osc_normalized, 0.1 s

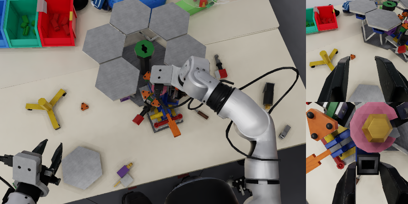R 354 -53 120, 7 23 -97, 94 -35 -2, 26. L 252 265 234, 83 -41 -38, -44 -90 0, 32. Camera 83 70 929, 30 -7 -95, -22 -98 0

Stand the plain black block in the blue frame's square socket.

[0.001, 0.001, -0.007, 0.000, 0.000, 0.000, 1.00, 0.000, 0.000, 0.000, 0.000, 0.000, 0.000, 0.25]
